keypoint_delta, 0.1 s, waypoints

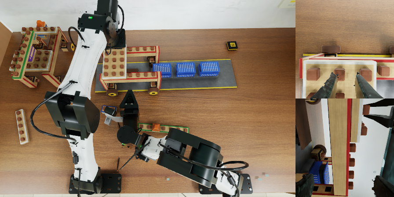R -78 655 261, -3 1 100, 1 -100 1, 65. L -140 592 471, -1 88 47, 100 0 3, 21. Camera 785, -1 93 36, 100 1 0

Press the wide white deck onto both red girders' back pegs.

R500500500499505500500496500 L493495500493501500502500500
